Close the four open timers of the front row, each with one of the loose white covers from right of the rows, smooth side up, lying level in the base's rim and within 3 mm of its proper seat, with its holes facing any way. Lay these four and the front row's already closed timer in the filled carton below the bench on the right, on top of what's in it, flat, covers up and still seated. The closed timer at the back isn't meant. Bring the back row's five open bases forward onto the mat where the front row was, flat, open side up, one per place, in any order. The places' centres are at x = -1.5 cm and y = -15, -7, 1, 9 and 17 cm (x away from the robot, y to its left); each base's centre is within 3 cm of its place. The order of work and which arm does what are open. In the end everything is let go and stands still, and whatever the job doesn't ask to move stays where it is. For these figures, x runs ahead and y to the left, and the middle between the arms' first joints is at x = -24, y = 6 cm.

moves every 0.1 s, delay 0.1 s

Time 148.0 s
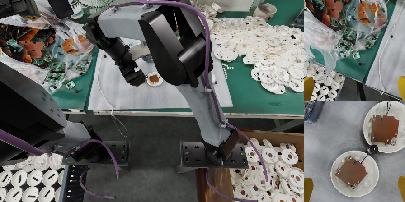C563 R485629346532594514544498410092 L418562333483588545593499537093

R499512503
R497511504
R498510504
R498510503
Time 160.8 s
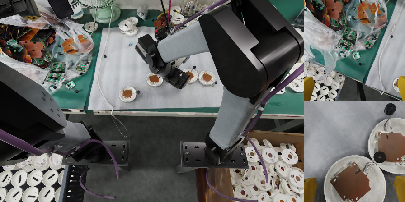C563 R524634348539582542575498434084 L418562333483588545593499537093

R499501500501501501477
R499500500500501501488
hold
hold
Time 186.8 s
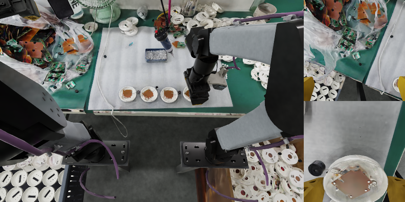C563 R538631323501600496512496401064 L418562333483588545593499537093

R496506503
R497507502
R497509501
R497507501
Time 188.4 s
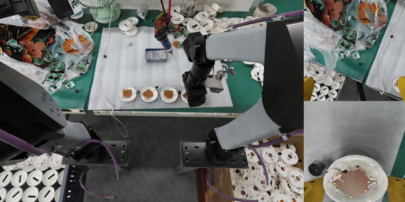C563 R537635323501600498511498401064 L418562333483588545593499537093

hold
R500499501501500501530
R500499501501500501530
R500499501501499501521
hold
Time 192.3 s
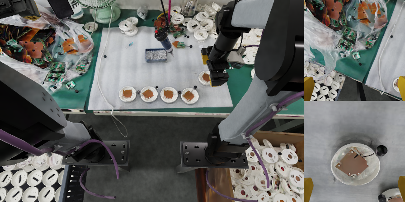C563 R556628344500600499512499401093 L418562333483588545593499537093

R499506500
R499511500
R500514499
R500512500
R500510502
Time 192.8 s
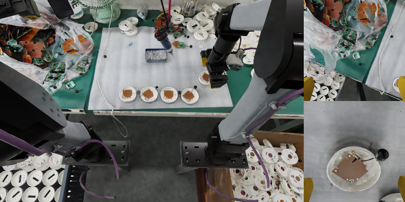C563 R557632344500600498512498401093 L418562333483588545593499537093

R499509503
R499509502500501500500
R499510501
R499506501
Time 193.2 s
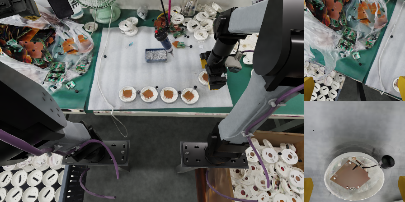C563 R557634344500600498511498401093 L418562333483588545593499537093

R499503500
hold
hold
hold
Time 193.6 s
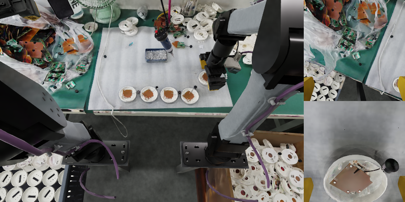C563 R557635344500600498511498401093 L418562333483588545593499537093

hold
R499501500500501500469
R499500500500500500469
R499500500500500500482
hold
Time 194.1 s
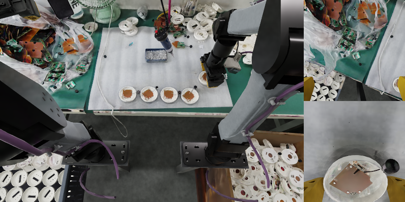C563 R557635344500600498511498401065 L418562333483588545593499537093

hold
hold
R500492497500501500486
R500483494
R500472483
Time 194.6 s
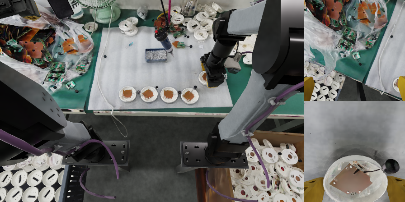C563 R557635344500600498511498401065 L418562333483588545593499537093

R500460472
R499461460
R499469451
R500483457496500501490
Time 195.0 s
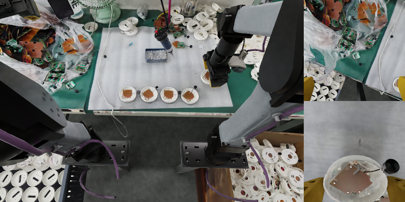C563 R556626337500600502511502401065 L418562333483588545593499537093

R501496461496500501490
R501504467
R500506471
R500506486
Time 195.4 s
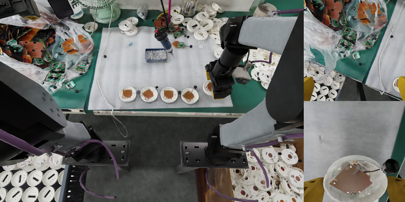C563 R556628324500600496509496400065 L418562333483588545593499537093

R501507498503498500490
R501509503504498500490
R501508505504498500490
R501508505504498500490
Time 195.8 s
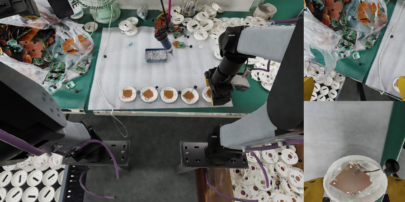C563 R556631322500600496509496400065 L418562333483588545593499537093

R501505505503498500490
R501506504502498500490
R501507504
R501508503
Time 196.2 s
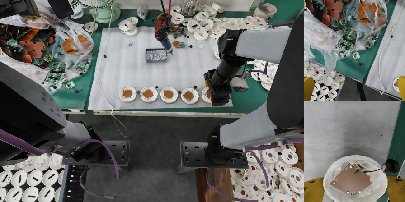C563 R556633323500600498509498400065 L418562333483588545593499537093

R501507502
R501503503
R501501503
R501499503
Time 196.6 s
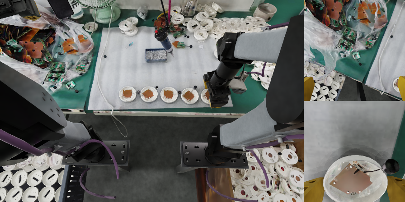C563 R556635323500600498509498400065 L418562333483588545593499537093

hold
hold
hold
R501499501501498501529
R501500501501498501529
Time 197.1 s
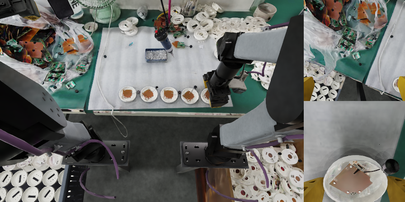C563 R556635323500600498510498400072 L418562333483588545593499537093

R500499501501499501521
hold
hold
hold
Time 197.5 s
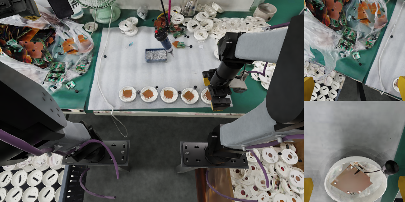C563 R557635323500600499511499401093 L418562333483588545593499537093

R499490500
R500479500
R500464499
R500451499
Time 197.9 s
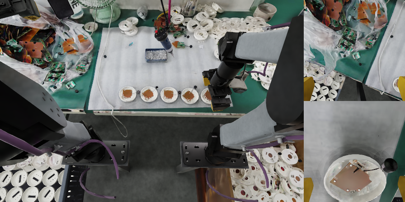C563 R556632323499600499511499401093 L418562333483588545593499537093

R500445492
R499445481
R499447470495500500500
R499448465495500500500
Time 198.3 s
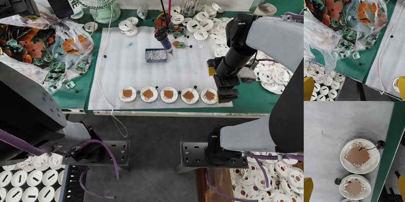C563 R556617323500600503511503401093 L418562333483588545593499537093

R499463471495500500500
R499477478495500500500
R499489485494500500500
R500492491496501500500
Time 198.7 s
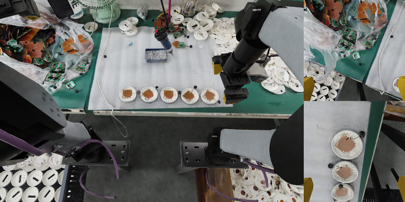C563 R556610317499600501511501401093 L418562333483588545593499537093

R500492495
R501492497
R501493498
R501496498
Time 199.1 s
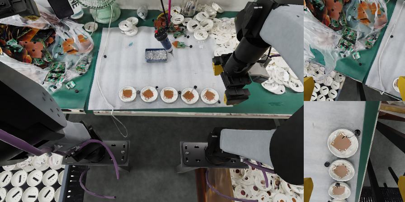C563 R556608317499600499511499401093 L418562333483588545593499537093

R501498498
hold
hold
hold
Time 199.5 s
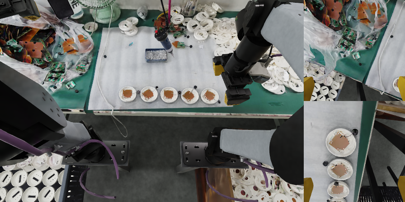C563 R556608316499600498511498401093 L418562333483588545593499537093

hold
hold
hold
hold
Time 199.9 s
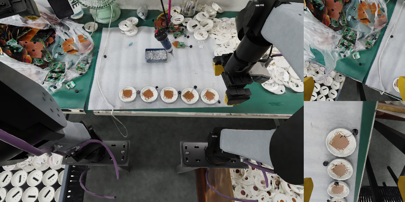C563 R556608316499600498511498401093 L418562333483588545593499537093

hold
hold
hold
hold
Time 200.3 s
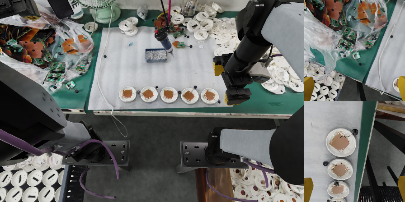C563 R556608316499600498511498401093 L418562333483588545593499537093

hold
hold
hold
hold
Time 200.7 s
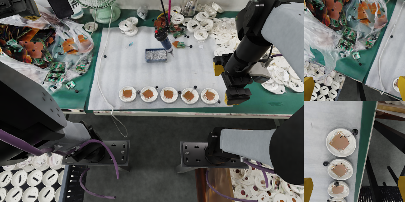C563 R556608316499600498511498401093 L418562333483588545593499537093

done
